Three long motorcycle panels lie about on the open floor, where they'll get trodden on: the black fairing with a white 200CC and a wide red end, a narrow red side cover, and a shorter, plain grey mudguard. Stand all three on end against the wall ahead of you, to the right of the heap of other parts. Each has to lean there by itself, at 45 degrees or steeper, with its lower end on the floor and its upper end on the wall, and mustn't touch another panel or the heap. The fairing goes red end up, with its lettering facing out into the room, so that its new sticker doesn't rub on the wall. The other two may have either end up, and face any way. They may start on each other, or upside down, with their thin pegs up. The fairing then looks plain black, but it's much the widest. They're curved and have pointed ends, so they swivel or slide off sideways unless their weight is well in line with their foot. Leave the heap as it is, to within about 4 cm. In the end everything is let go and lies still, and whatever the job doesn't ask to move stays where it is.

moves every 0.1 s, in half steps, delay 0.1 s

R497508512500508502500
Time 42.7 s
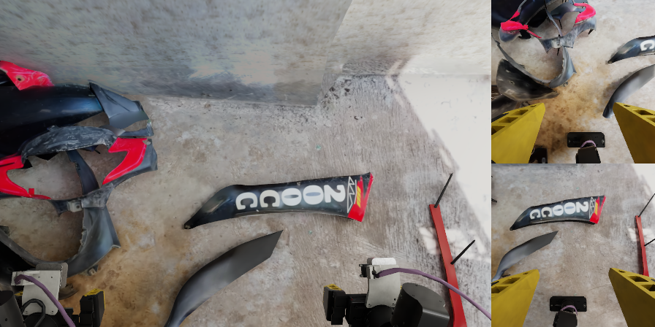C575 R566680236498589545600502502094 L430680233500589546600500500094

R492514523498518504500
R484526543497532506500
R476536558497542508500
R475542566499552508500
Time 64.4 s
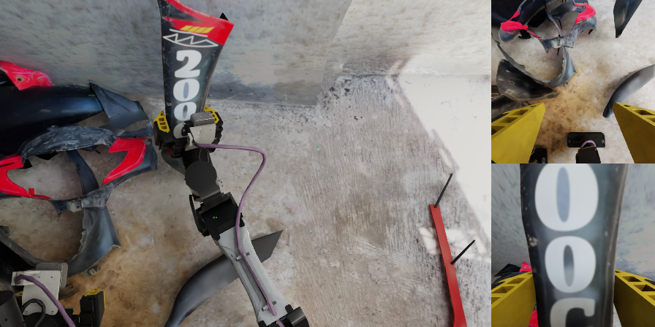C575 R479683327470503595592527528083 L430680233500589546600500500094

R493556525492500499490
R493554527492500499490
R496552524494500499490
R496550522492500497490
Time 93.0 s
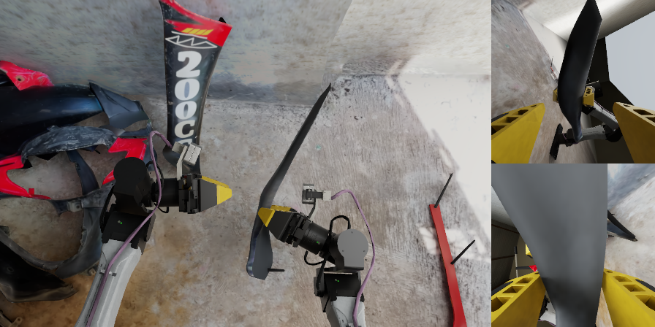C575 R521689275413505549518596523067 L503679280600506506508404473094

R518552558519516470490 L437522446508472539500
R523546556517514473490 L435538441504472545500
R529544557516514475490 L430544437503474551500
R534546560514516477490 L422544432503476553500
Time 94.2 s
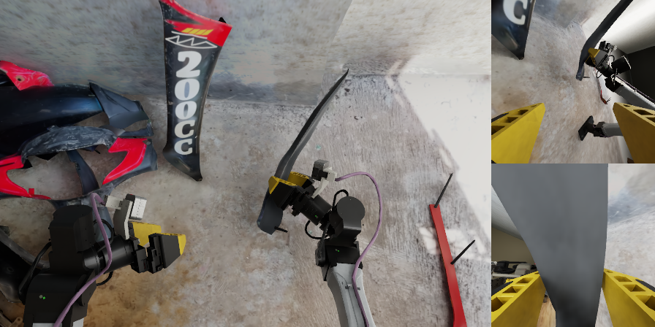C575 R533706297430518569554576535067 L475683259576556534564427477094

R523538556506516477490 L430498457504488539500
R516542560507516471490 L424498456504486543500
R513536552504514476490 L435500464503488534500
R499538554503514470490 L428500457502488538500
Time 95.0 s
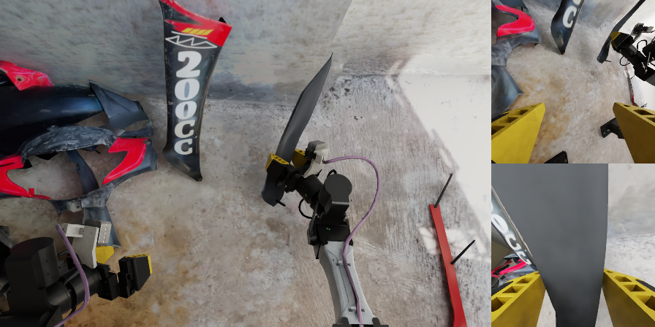C575 R535713312446528579577554534067 L456683250549576544587452486094

R450532563504504460490 L411498443499486550500
R440534560504502462490 L409496441499486552500
R454534542501500472490 L430496451500490542500
R464538535498500482490 L438498454498490538500
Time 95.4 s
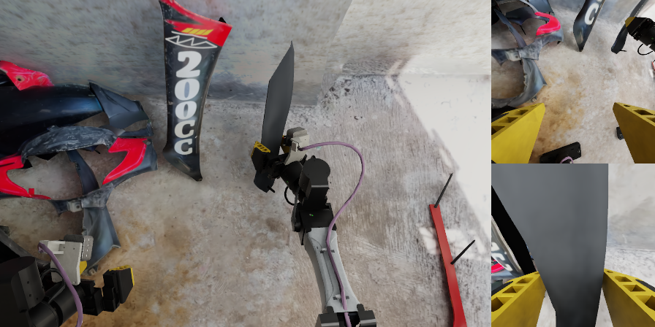C575 R526714321452533581586536536067 L445682244529583547595471492094

R475536534497500488490 L444500456497492534500
R476532538497500492490 L448500459495492532500
R471530531499500494490 L452500461495492528500
R472524519 L463500466496494522500
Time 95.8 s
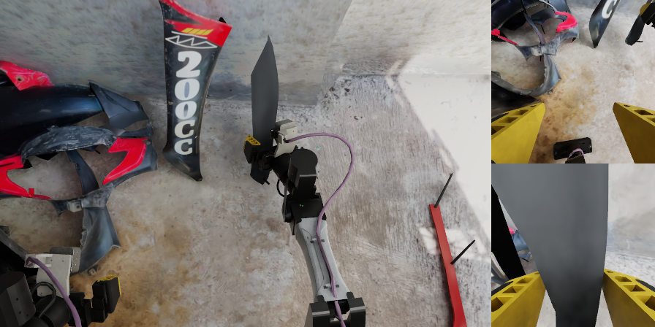C575 R523717327455535582589528537067 L437681239514587547599486496094

R476524516 L469498471498496520500
R482524516 L473496471498496518500
R488524521 L474498473498496516500
R488526519 L474498473497496514500
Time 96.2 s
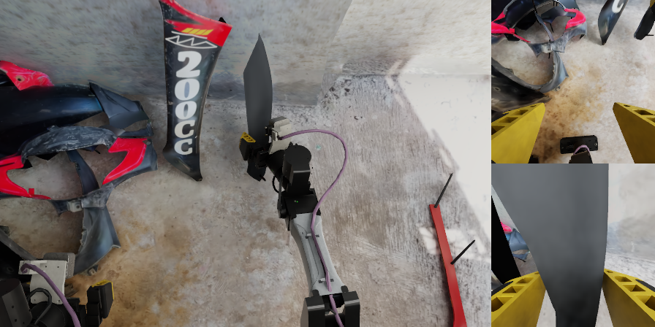C575 R521719329455535582589526538067 L434681237508588547600492498094

R486528519 L474498473497496514500
R486528517 L476498474497496514500
R487524513 L482498476499498512500
R487520507 L486496481499498510500
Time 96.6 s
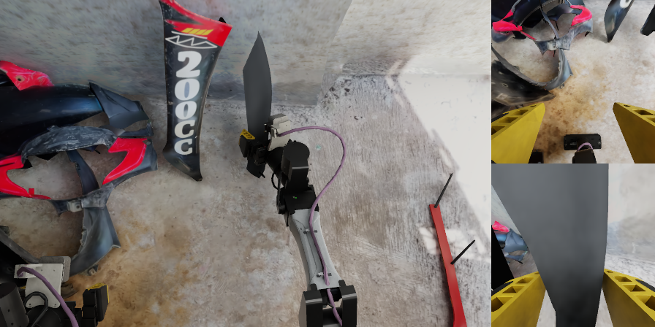C575 R521721331455535582589526537067 L432681236504589546600496500094

R488516503 L490498483499500508500
R488512503 L491500485499500506500
R488514503 L491500485
R488514503 L491500485
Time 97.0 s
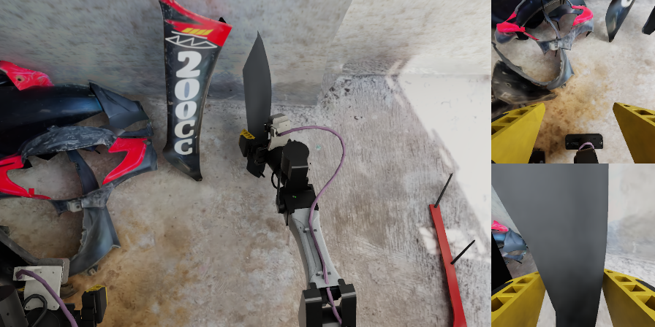C575 R521721331455536582589526537067 L431680235502589546600498499094

R488512503 L493502487
R490512501 L497506490
R496506502 L498508496
L500506498
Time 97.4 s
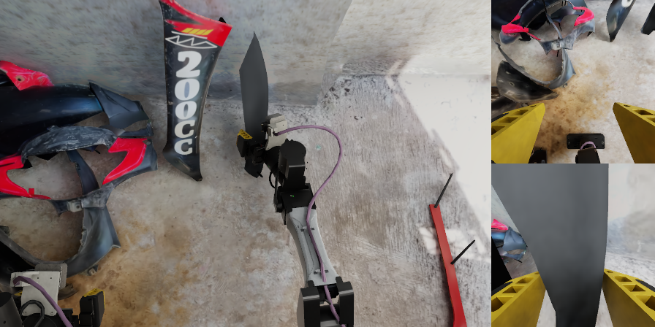C575 R519723332454536581589527538067 L431680233501588547600499499094

R502496502
R502496500
hold
hold
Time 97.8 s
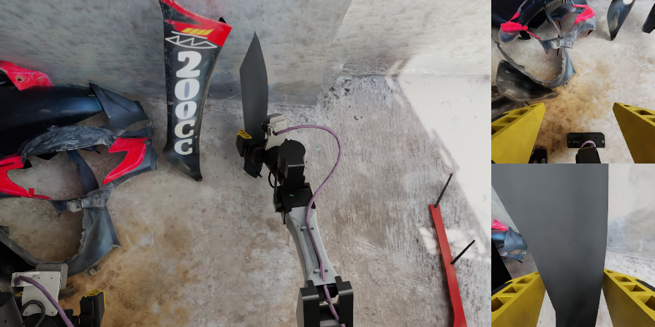C575 R519723332454537581588528537067 L430680233501589546600500499094

R500510516504496500490
R501520528506496503490
R499522528506494503490
R500524524504494502490
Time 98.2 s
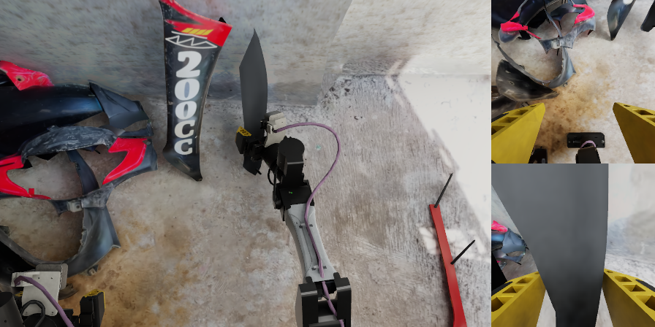C575 R518725334454536581588528538067 L430680233501589546600500499094

R498514522506492503490
R498500524508492505490
R500498520508494505490
R502502516506494503490
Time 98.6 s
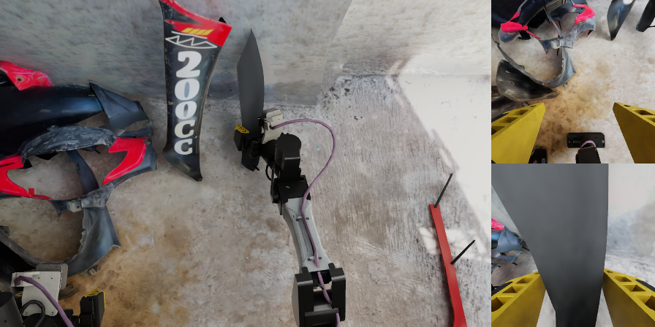C575 R517729338451534580587529540067 L430680233501589546600500499094

R505504515506494503490
R505506515506494503490
R507508515506494503490
R507506513504496502490
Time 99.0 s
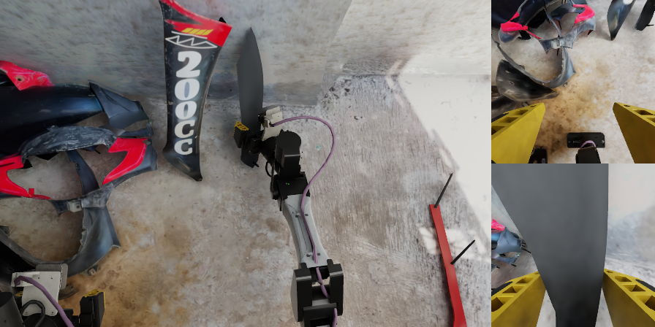C575 R517730340450532580586529542067 L430680233501589546600500499094

R507504507
R508502503
R510502501
R510502501
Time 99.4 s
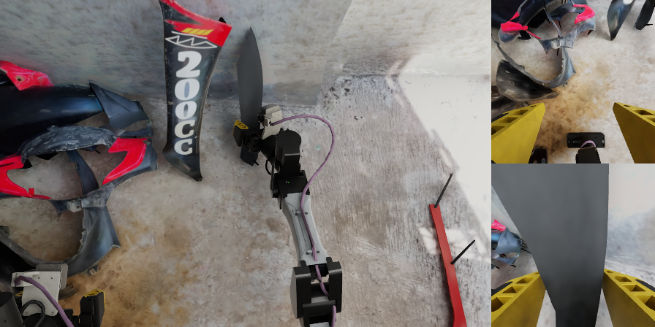C575 R516730341449531580585529543067 L430680233501589546600500499094

R510502501
R508502501
R506502501
R504502502
hold
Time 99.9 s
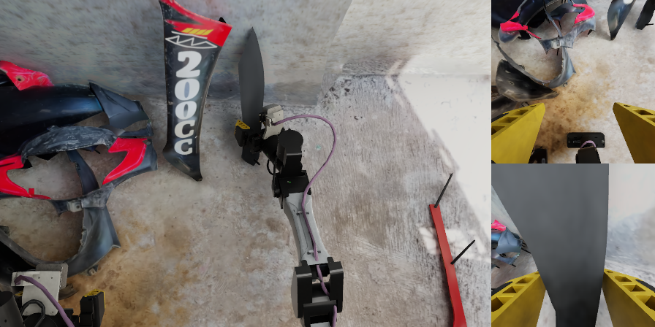C575 R517730341448531580585529544067 L430680233501589546600500499094

hold
hold
hold
R502502500500500500528
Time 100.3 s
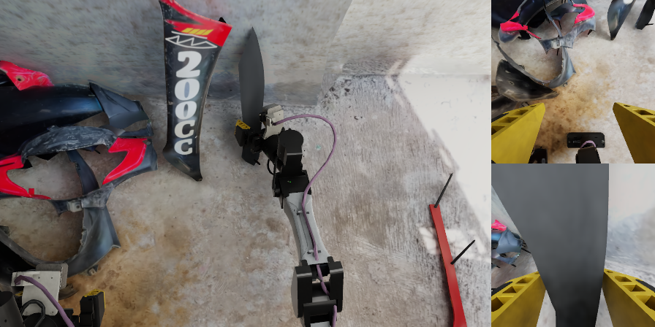C575 R517730342448531580585529544067 L430680233501589546600500499094

R502502500500500500528
R502502500500500500524
R498512496
R495520493494500499500
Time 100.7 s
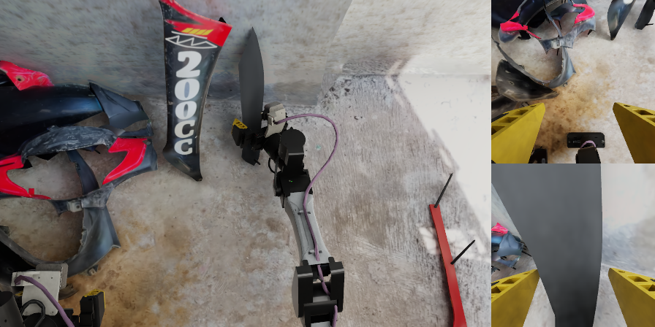C575 R518728343448528581585528544093 L430680233501589546600500499094

R495522493494500499500
R505510492
R513498491498500500500
R515494487
R514484485
R514466483
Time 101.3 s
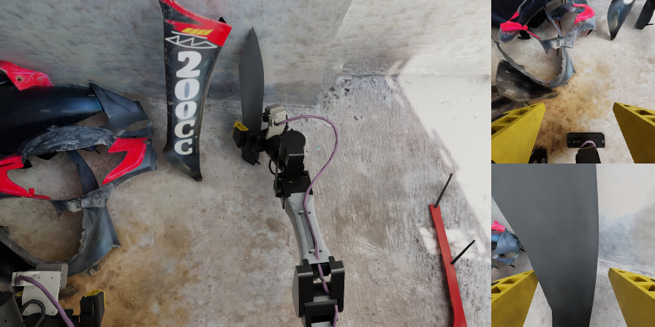C575 R519732342449531580585529543093 L430680233501589546600500499094

R512446483506498501500
R512426479510498501500
R514414475512498501500
R521408468514498501500
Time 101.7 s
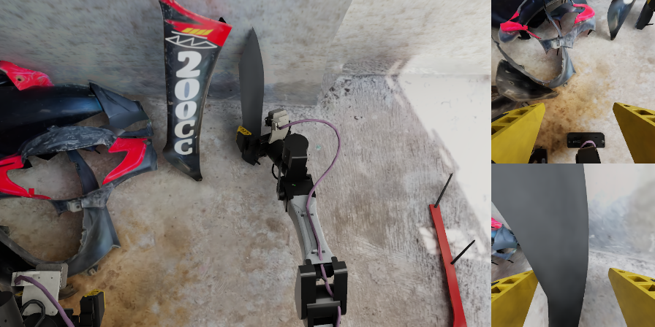C575 R522734339449533579585531542093 L430680233501589546600500499094

R526406464512498501500
R530408459512498499500
R530408457512496499500
R519422468512496499500
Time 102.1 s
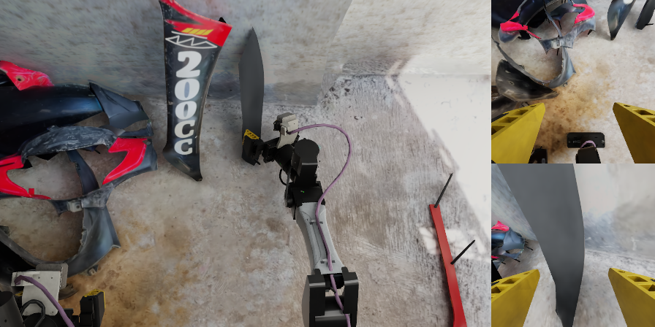C575 R526727334450533580586531541093 L430680233501589546600500499094

R506438482512496499500
R497454490510496497500
R495466489506496497500
R495468489506496497500
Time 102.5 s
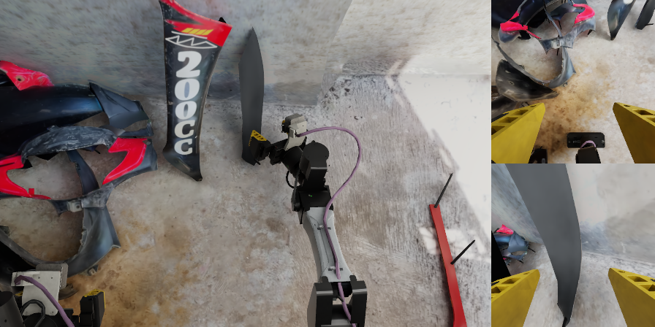C575 R529722332450530581586531541093 L430680233501589546600500499094

R495466489506496497500
R497468492506496499500
R496470496506498499500
R498482498
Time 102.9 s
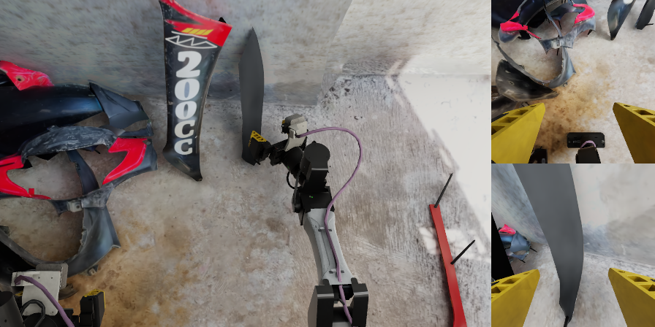C575 R529718331449529581585529543093 L430680233501589546600500499094

hold
R500508500
R500510500
R500508500
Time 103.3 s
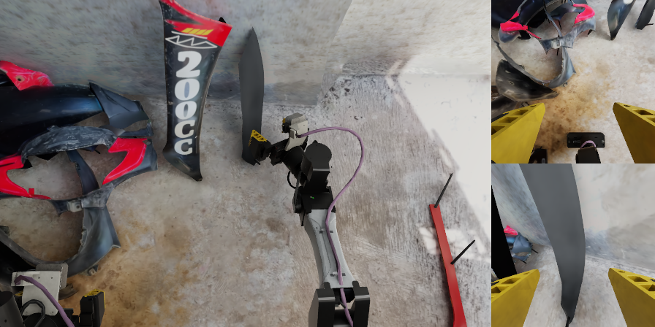C575 R529717331449528581585528544093 L430680233501589546600500499094

R500508500
R500506500
R500506500
R500504502
hold
R515500485498500500500
R531496467496500498500
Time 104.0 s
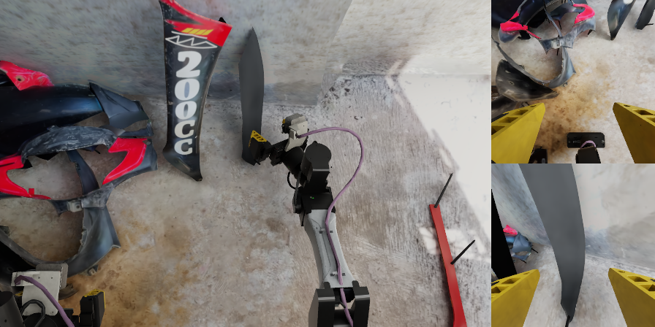C575 R529718330449529581585529544093 L430680233501589546600500499094

R555496455490502495500
R575482453489504491500
R587476456487504489500
R583490450483504488500
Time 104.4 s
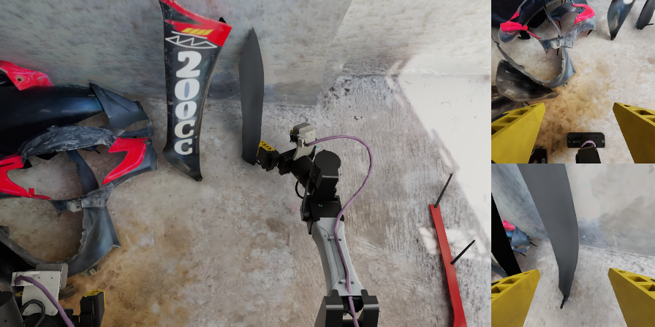C575 R536719324451534580587529541093 L430680233501589546600500499094

R574510443479502490500
R569524436473500491500
R565528434473500491500
R567524432473500491500
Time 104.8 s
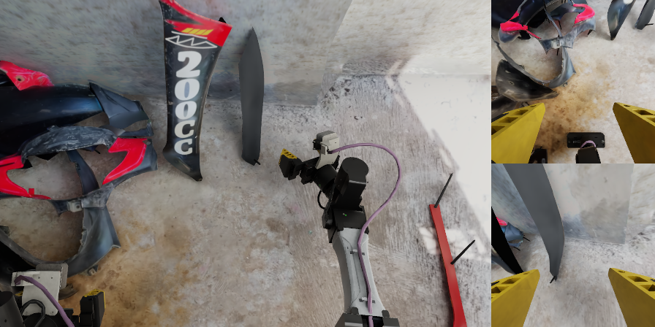C575 R551719316456544578590527535093 L430680233501589546600500499094

R565518428473500493500
R562516426473500493489
R558516421472500495489
R556520419472498495494
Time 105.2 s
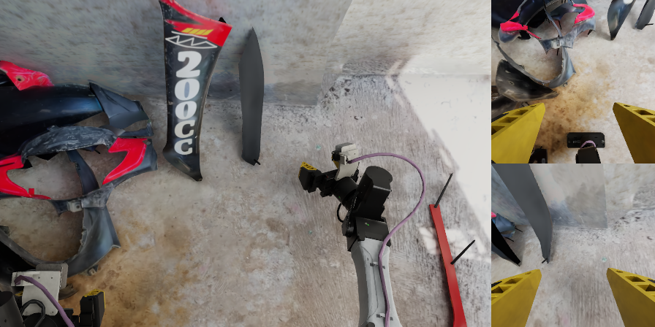C575 R562720308460553575592527530086 L430680233501589546600500499094

R554522417472498497500
R553524415472498497500
R549522412472498497500
R547520412472498497500
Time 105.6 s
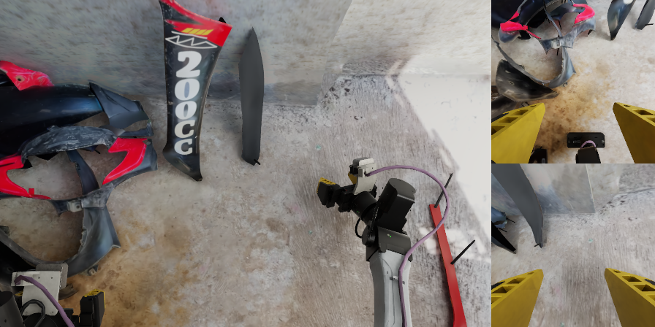C575 R573722298464562570593526524083 L430680233501589546600500499094

R547518412472498499500
R547520410472498499500
R547522408472498499500
R545520408472498499500
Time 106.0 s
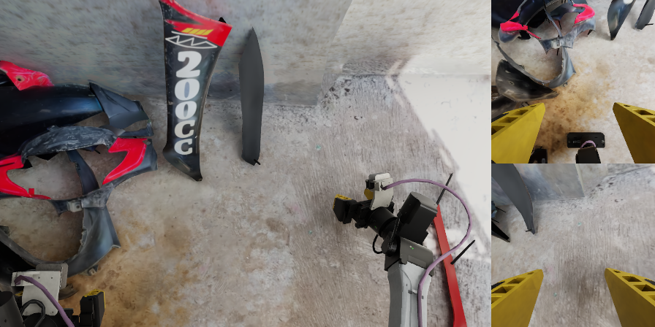C575 R583724287468570564595526520083 L430680233501589546600500499094

R545518408472500499500
R547518410472500497500
R549516410470500495500
R553516413470500495500
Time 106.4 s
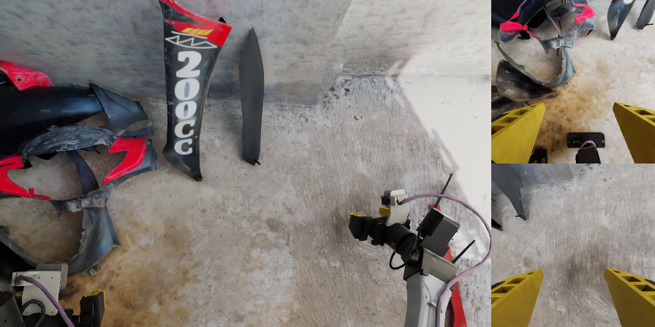C575 R594727274470578555595526515083 L430680233501589546600500499094

R557510415473500493500
R560506421475500491500
R560508421473500493500
R560510421471500493500
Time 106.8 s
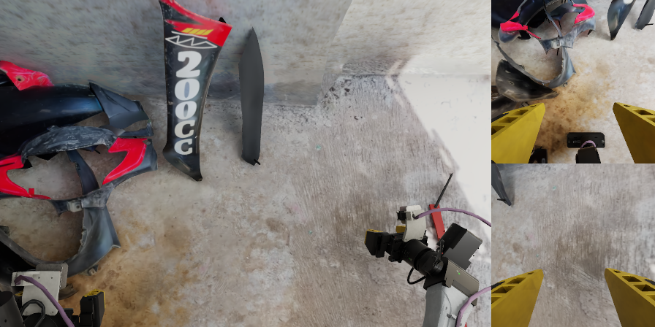C575 R603727265475583550597523511083 L430680233501589546600500499094

R560516421470500495500
R558526419468500497500
R556534417466500499500
R556534417466500501500
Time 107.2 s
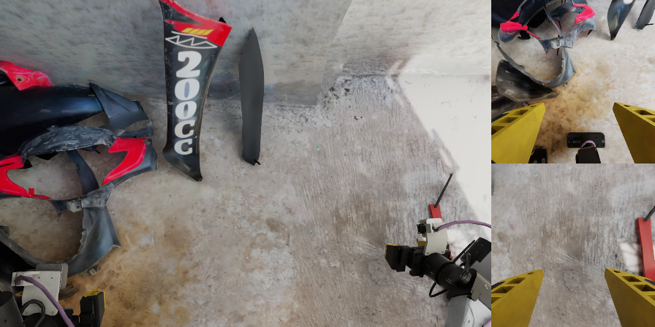C575 R615726255483588544598516507083 L430680233501589546600500499094

R556530419466500501500
R554528417468502499500
R552526417468502501500
R551528415466502501500
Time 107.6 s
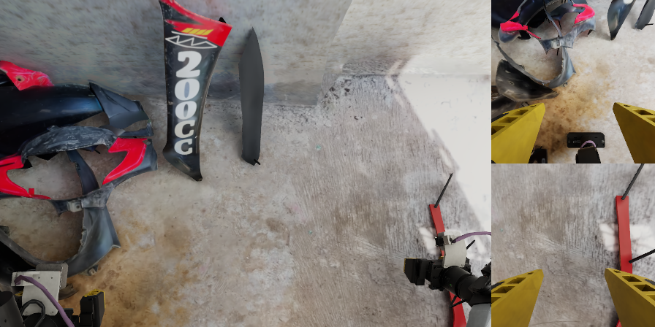C575 R627727246489593535599510503083 L430680233501589546600500499094

R553526415468502503500
R549528412468502503500
R545528410467502505500
R543526410467502505500
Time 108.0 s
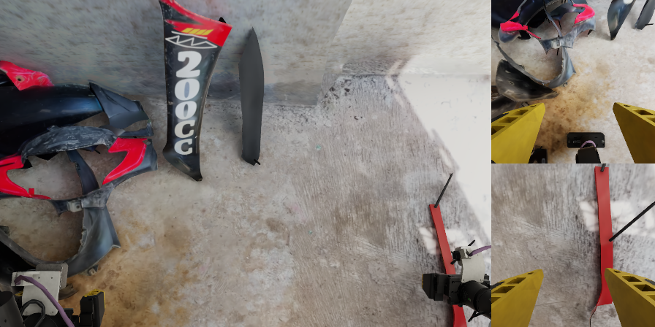C575 R638728235496596526600505499083 L430680233501589546600500499094

R541526410467502505500
R539528409467502507500
R535530409467504507500
R528532414469504509500
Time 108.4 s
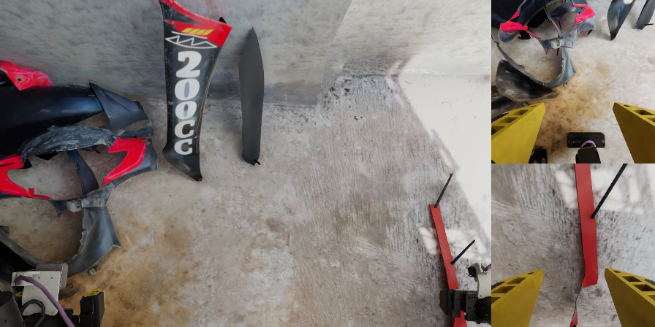C575 R649729224501599516600500495083 L430680233501589546600500499094

R518532423473502511500
R510530435475500512500
R503528446479500512500
R499528454481500512500
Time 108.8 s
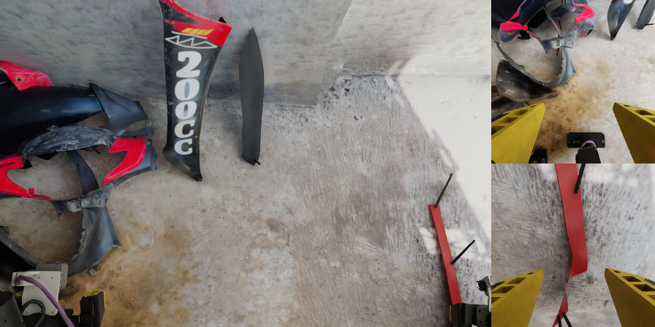C575 R656732214504600507600497493083 L430680233501589546600500499094

R494530461485500515500
R493532465485500515500
R491532467486500515500
R491532469487500513500
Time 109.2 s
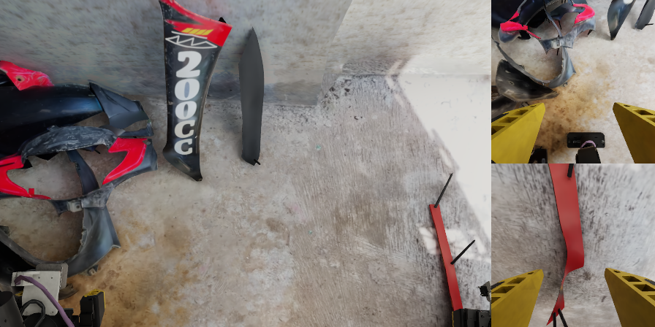C575 R657733211504600504600496493083 L430680233501589546600500499094

R493530469489502513500
R493532469489502513500
R489532473489502513500
R486532479488500515500
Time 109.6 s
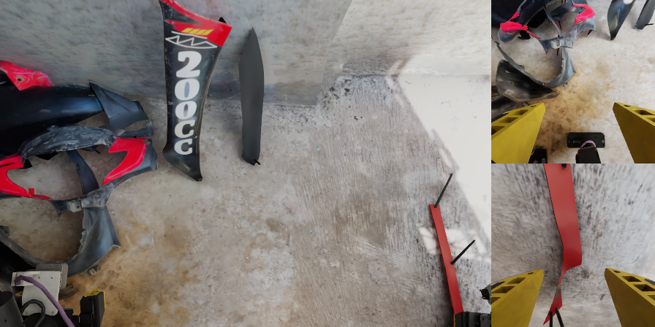C575 R659734209505600503600495492083 L430680233501589546600500499094

R482530482490500515500
R479530484490500515500
R479528484490500515500
R479528484490500515500
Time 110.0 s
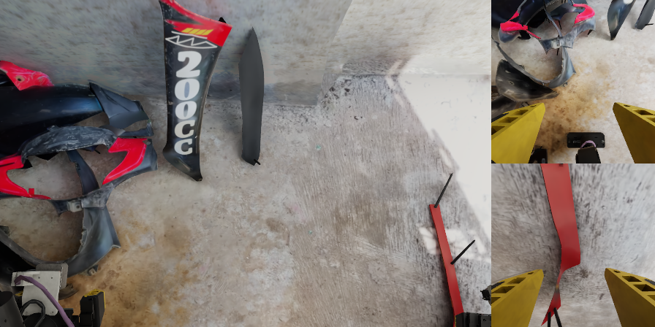C575 R659734209505600502600495492083 L430680233501589546600500499094

R479526484490500515500
R481518486493500513500
R487506491495500508500
R494498495
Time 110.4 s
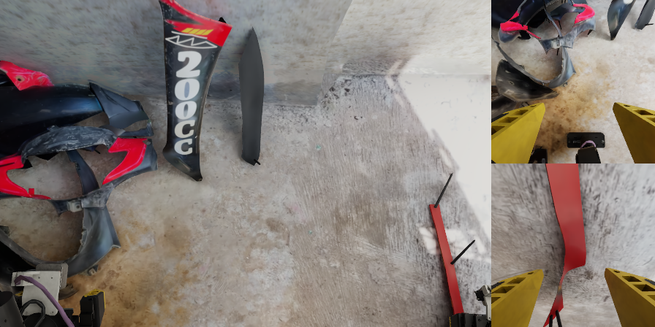C575 R657738207499600498600501492083 L430680233501589546600500499094

R498494498
R502494500
R502494502
R504494502
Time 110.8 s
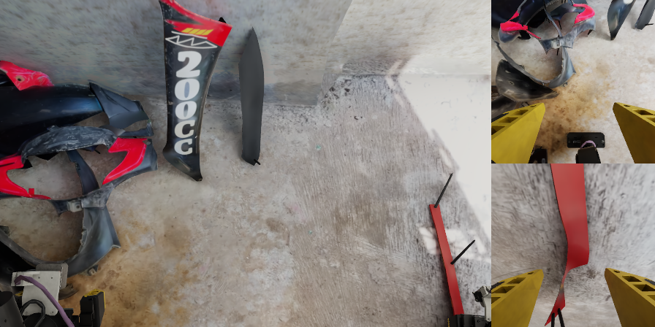C575 R656738207498600497600502492083 L430680233501589546600500499094

R504496502
R504496502
R504496502
R504496502
R504496502
R520504506503502494500
R535512509503504490500
R533530509503504492500
R522550504
R508564499
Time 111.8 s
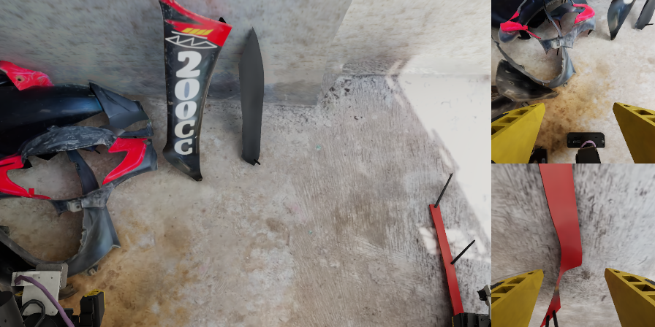C575 R660739208502600499600498492083 L430680233501589546600500499094

R498566496
R498554498
R500548498498502502500
R500544498
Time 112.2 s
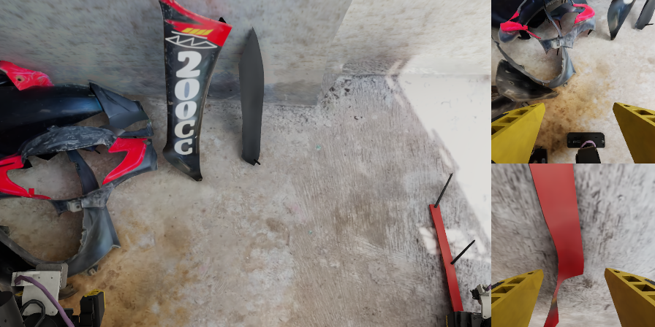C575 R659745208502600499600498492083 L430680233501589546600500499094

R496544498
R492546495497502506500
R494544495497502506500
R494542497497502506500
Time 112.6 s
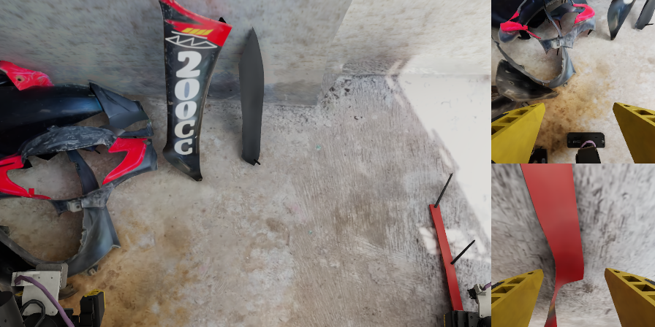C575 R660748207502600498600498492083 L430680233501589546600500499094

R490540495497502506500
R486540495497502508500
R488534495497502506500
R490530495497502506500
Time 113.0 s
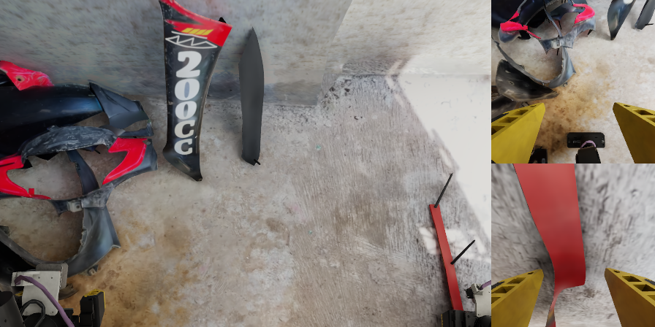C575 R659750207501600498600499492083 L430680233501589546600500499094

R490526495497502506460
R492524495497502506460
R490524495497502506460
R492524495498502504460
